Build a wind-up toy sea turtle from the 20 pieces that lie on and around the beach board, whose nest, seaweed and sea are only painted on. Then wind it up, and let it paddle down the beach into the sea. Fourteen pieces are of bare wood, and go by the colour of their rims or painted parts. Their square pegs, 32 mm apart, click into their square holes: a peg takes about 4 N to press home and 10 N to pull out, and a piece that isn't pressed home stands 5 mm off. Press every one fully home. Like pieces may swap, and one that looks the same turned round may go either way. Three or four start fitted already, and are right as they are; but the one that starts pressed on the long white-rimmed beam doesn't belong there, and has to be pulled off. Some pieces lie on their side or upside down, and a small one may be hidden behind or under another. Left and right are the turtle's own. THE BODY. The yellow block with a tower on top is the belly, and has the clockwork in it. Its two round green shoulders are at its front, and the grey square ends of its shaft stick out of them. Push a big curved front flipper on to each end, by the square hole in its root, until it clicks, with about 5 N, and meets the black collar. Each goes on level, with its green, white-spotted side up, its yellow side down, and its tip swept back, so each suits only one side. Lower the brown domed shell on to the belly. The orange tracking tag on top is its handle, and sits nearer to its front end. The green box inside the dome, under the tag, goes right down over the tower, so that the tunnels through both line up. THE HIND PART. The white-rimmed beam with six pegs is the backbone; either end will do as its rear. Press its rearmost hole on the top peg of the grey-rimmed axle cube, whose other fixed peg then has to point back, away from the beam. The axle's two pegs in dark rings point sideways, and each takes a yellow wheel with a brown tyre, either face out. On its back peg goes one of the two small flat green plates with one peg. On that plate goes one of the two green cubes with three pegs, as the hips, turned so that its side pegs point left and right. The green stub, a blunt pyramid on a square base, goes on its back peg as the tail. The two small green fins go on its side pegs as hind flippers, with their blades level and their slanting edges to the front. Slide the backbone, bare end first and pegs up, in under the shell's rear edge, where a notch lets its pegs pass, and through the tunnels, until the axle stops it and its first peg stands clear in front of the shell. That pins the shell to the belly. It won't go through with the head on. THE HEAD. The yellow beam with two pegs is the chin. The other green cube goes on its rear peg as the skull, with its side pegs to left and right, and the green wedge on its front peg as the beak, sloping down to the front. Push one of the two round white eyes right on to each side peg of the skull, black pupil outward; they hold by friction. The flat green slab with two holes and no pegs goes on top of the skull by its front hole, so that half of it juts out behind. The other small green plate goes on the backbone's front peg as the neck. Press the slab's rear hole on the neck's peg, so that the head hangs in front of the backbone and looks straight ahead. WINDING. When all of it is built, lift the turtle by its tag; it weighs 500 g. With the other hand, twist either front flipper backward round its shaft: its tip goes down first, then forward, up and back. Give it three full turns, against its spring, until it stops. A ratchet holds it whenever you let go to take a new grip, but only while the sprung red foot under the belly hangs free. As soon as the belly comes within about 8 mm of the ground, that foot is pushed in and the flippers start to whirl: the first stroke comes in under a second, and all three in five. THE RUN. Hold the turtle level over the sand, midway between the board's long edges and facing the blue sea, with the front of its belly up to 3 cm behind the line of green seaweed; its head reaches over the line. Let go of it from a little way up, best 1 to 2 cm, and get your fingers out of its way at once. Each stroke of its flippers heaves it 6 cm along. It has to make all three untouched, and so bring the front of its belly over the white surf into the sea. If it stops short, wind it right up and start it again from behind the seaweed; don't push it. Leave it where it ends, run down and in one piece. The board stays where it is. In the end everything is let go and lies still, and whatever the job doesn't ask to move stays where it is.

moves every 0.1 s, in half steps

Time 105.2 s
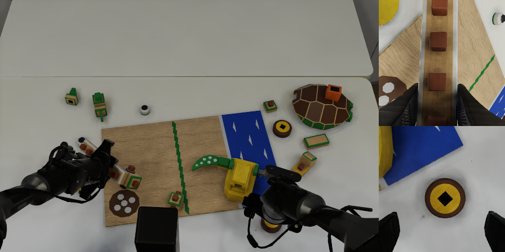C555 R551753364508597525594501466077 L455744393525579555542439568031

R504500498 L502498504
L502498504
L502498504
L502498504
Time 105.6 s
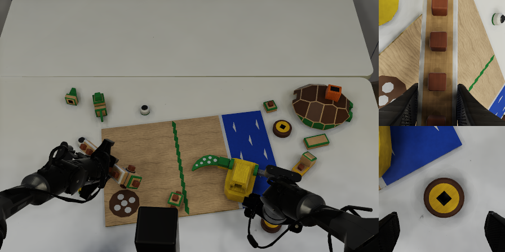C555 R551753364509597524594500466077 L455744393526579556541439568031

L502498504
hold
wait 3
R504528504
R508548506
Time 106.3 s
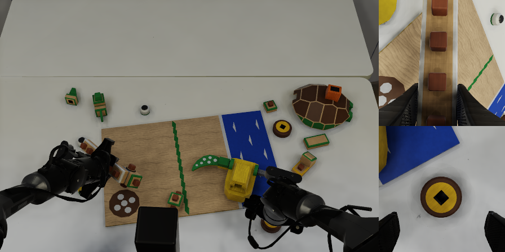C555 R552755363510597523594499466077 L455744394526579556541439567031

R509558510498502500500
R501540512
R499532514
R499530514
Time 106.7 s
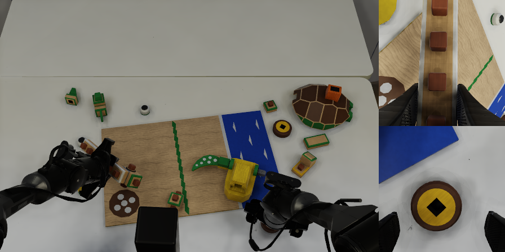C555 R553762364511597522594498465077 L455744394526579556541439567031

R499530512
R499528510
R498520508
R496518508
